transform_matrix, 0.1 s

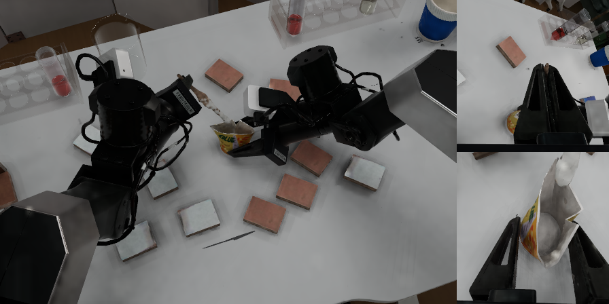R 428 -61 25, 28 79 -55, 94 -34 1, 40. L 478 5 149, 71 -61 -35, -26 -69 67, 4. Camera 78 73 741, 42 -14 -90, -32 -95 0
right matrix: 0.179 0.942 0.285 0.428 0.518 -0.336 0.787 -0.061 0.837 0.007 -0.548 0.025; gripper: 0.040
left matrix: 0.650 -0.262 0.714 0.478 0.386 -0.695 -0.607 0.005 0.655 0.670 -0.350 0.149; gripper: 0.004

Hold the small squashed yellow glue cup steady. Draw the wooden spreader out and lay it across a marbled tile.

right matrix: 0.188 0.940 0.286 0.427 0.522 -0.342 0.781 -0.063 0.832 0.002 -0.555 0.023; gripper: 0.000
left matrix: 0.644 -0.272 0.715 0.478 0.387 -0.691 -0.611 0.006 0.660 0.670 -0.339 0.154; gripper: 0.000
